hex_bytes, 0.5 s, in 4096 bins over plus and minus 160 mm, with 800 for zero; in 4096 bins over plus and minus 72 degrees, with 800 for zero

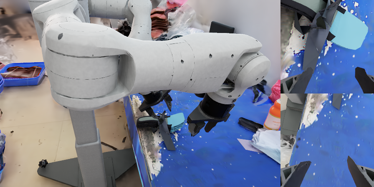R 181 417 441, -10 97 20, 90 0 43, 55. L 99 529 669, 44 89 13, 81 -46 37, 61. Camera 683, 0 54 84, 100 0 0

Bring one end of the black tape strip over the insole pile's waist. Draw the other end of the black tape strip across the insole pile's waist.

80080080080080080050AA7DB217EC8E48703943DC
